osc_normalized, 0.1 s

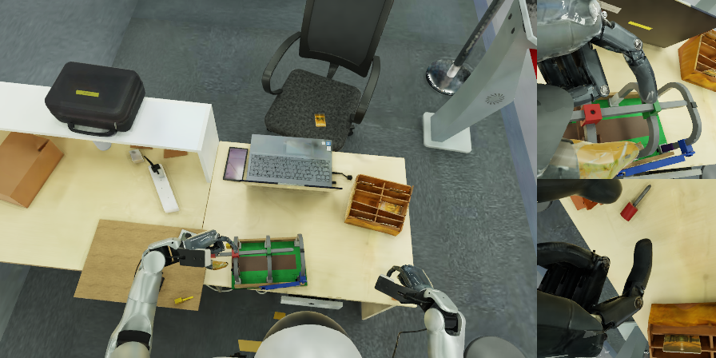R 330 -352 128, 3 41 -91, 100 1 3, 33, tips 26 107 127, 18 147 136, 2 107 74, -19 110 78, -39 109 74. L 344 157 281, -45 -77 -46, -87 49 2, 36, tips 55 -109 117, 59 -152 130, 28 -105 68, 7 -114 72, -12 -119 68. Camera 74 43 1320, 46 1 -89, 5 -100 1

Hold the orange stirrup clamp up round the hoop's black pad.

[-0.022, -0.088, -0.043, -0.009, 0.007, -0.021, 0.18, 0.000, 0.000, 0.000, 0.000, 0.000, 0.000, 0.000, 0.000, 0.000, 0.000, 0.000, 0.000, 0.000, 0.000, 0.000, 0.000, 0.000, 0.000, 0.000, 0.000, 0.000, 0.17, 0.000, 0.000, 0.000, 0.000, 0.000, 0.000, 0.000, 0.000, 0.000, 0.000, 0.000, 0.000, 0.000, 0.000, 0.000]
